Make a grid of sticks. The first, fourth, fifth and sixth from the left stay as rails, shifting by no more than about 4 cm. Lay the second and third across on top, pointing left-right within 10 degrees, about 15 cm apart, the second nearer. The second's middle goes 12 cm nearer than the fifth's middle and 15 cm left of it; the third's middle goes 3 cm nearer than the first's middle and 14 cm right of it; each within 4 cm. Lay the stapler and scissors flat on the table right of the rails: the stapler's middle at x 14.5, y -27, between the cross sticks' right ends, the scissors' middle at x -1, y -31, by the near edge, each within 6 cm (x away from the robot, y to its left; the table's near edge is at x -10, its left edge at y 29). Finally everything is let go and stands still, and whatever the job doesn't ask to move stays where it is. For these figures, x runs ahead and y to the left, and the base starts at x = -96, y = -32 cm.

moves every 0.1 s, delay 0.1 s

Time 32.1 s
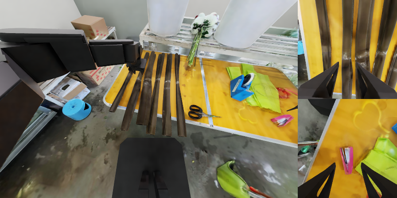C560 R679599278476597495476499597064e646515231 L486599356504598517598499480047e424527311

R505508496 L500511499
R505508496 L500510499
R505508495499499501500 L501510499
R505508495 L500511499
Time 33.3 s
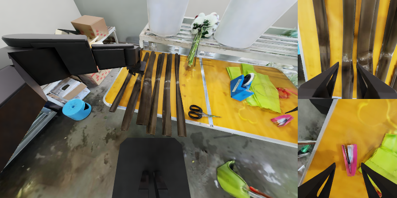C560 R682604277475597494476499597064e645518234 L485603356503598517598500481047e425530310

hold
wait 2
R500503503500496500500 L498507500
R500507507500492500500 L497513500
R498515508500495500500 L496517500
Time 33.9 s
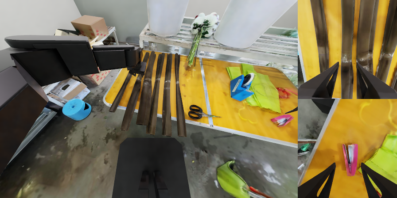C560 R682604277475597492471500596064e645519234 L486605356504598518598500480047e425531310

R497519508 L497517500
R498518504 L499514501
R500518500 L501513500
R500510500 L501507500
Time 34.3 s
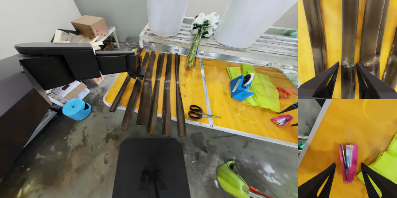C560 R682611279476597491467501595064e645523238 L485611356503598517598500481047e425535310

R499504501 L499502500
R499500502501500501460 L499499501500500500460
R499500502501500501460 L500499501500500500460
R499500502500501500460 L499499501500500500468
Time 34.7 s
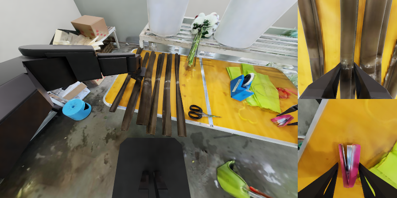C560 R682612279476597491467501594044e645524239 L485613356503599517598500480028e426536310

R499501502500501500463 L499499501500500500475
R498500503501500501463 L499499501500500500475
R498500503501500501463 L499499501500500500475
R498492502 L499486500
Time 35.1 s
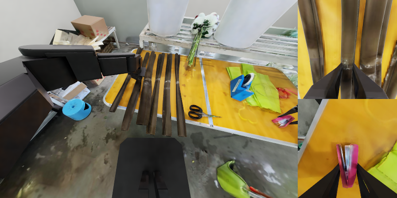C560 R682612278476597491468501595038e645524239 L485613356503599517598500480025e426536310

R498483502 L499474498
R499474502 L500461498
R503467502 L501455496
R505471499 L497464496
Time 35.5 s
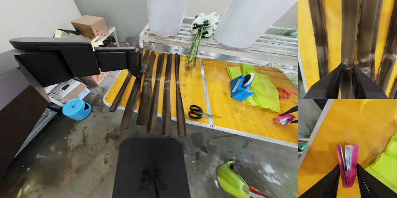C560 R681608279474596491469501595038e645522238 L486604356502599517598501480025e426531311

R503477500 L496473496e488489496
R500486501 L498485495e491497497
R501491502 L500491498
R502492500 L498496498
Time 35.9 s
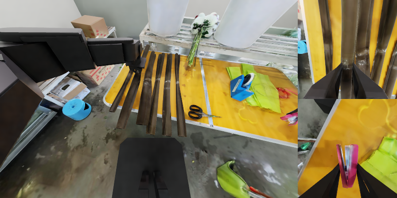C560 R681603279474596491469501595038e645519235 L485596355502599517598501480025e424527310

R503492500 L497496498
R503492500 L497496498
R503492500 L498497499
R502494499 L499498499
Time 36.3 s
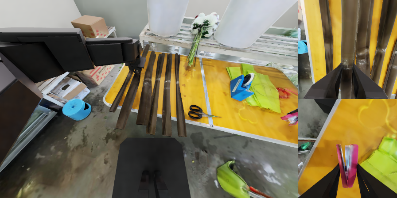C560 R682602279475596491468500595038e645519235 L485595355503598517598501480025e423527310

R501496500
hold
hold
hold
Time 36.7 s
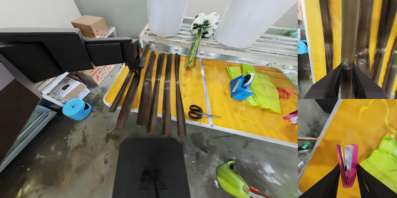C560 R682601279475596491468500595038e645517234 L485595354503598517598500480025e422527310

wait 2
R488500492 L497500499
R475500484500502500490 L495500498
R477500480 L495500498
R474503483497499501490 L496500498
